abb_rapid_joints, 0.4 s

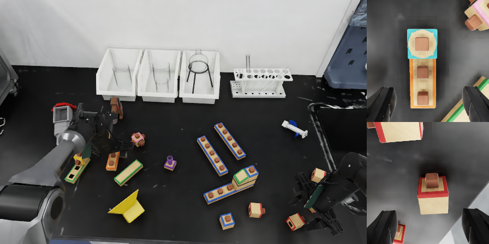R joints -8 103 -62 17 66 52, 289 -282 62, -9 27 -96, -92 -39 -3, 55. L joints -3 120 -91 0 54 -4, 457 275 57, 23 -1 -97, 1 -100 1, 60. Camera -1 24 766, 65 3 -76, 5 -100 0
T_ROB_R: MoveAbsJ [-8.1,102.5,-62.4,16.6,66.2,52.0], vmax, fine, tool0;
T_ROB_R: g_MoveTo 55.2;
T_ROB_L: MoveAbsJ [-3.2,120.3,-90.8,-0.2,54.4,-3.9], vmax, fine, tool0;
T_ROB_L: g_MoveTo 59.8;

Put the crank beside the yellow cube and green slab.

T_ROB_R: g_MoveTo 55.5;
T_ROB_L: MoveAbsJ [-2.7,119.9,-90.1,1.0,51.6,-3.8], vmax, fine, tool0;
T_ROB_L: g_MoveTo 60.3;
